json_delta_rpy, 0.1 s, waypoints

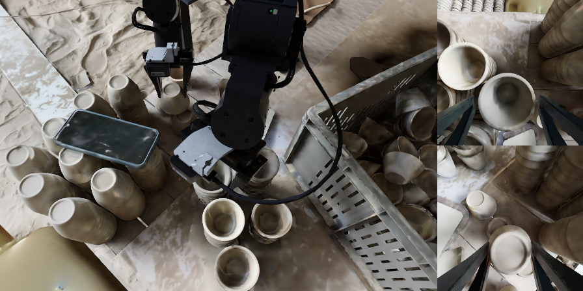R 333 218 81, 41 47 -78, 76 -65 0, 54. L 405 441 140, 45 7 -89, 17 -98 1, 83. Camera 513 572 574, -30 -33 -89, -75 67 0

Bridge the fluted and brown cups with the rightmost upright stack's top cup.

{"right": {"position": {"x": -0.4, "y": -0.6, "z": -3.5}, "rotation": {"roll": 0.1, "pitch": 0.2, "yaw": -0.6}, "grip": 0.51}, "left": {"position": {"x": -1.1, "y": 0.0, "z": -3.2}, "rotation": {"roll": -0.3, "pitch": 0.3, "yaw": 0.4}, "grip": 0.86}}
